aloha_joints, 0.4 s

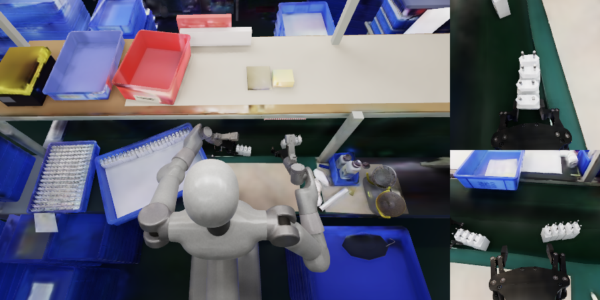R joints -17 37 12 -124 44 50 -5, 455 -315 161, 83 11 -55, 14 -99 1, 71. L joints -60 -1 67 -24 -14 -4 -61, 526 -77 20, -1 -71 -70, -99 8 -7, 37. Camera -155 -43 1313, 46 2 -89, 0 -100 -2
[-1.048, -0.013, 1.172, -0.412, -0.248, -0.076, -1.067, 0.53, -0.292, 0.642, 0.216, -2.158, 0.769, 0.877, -0.092, 1.00]

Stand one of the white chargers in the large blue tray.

[-1.044, 0.018, 1.170, -0.480, -0.250, -0.037, -1.066, 0.00, -0.292, 0.642, 0.216, -2.158, 0.769, 0.877, -0.092, 1.00]
